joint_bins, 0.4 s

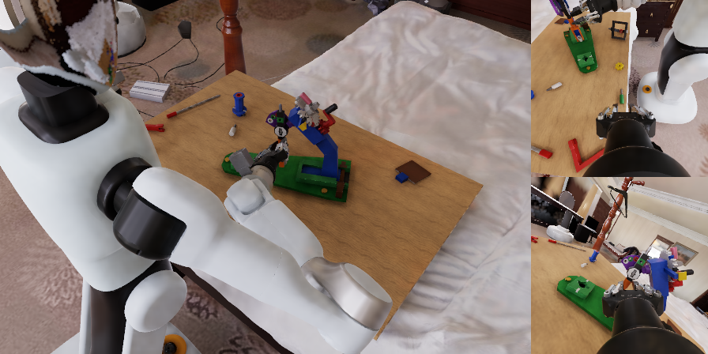R joints -18 41 -52 123 30 -24 41, 505 -5 234, 87 44 -20, 47 -68 57, 27. L joints -49 21 90 -122 -22 15 71, 255 303 168, 8 -50 -86, -99 -15 0, 31. Camera -198 -616 1003, 52 49 -70, 69 -72 0

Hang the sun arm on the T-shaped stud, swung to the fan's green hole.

135 129 119 128 110 111 130 0 128 128 128 128 128 128 128 77
